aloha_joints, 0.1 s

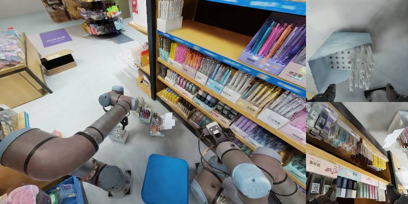R joints 127 -164 136 -113 -128 24, 150 -230 423, 86 -12 -50, 11 99 -5, 88. L joints 68 -93 115 -82 -91 179, 323 313 176, -48 17 -86, -34 -94 0, 87. Camera -129 68 966, 65 -4 -76, -9 -100 -3
[1.183, -1.618, 2.000, -1.431, -1.594, 3.121, 0.99, 2.218, -2.859, 2.374, -1.968, -2.232, 0.427, 1.00]

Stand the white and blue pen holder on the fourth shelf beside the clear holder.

[1.183, -1.622, 1.999, -1.429, -1.597, 3.122, 1.00, 2.218, -2.859, 2.374, -1.968, -2.232, 0.427, 1.00]
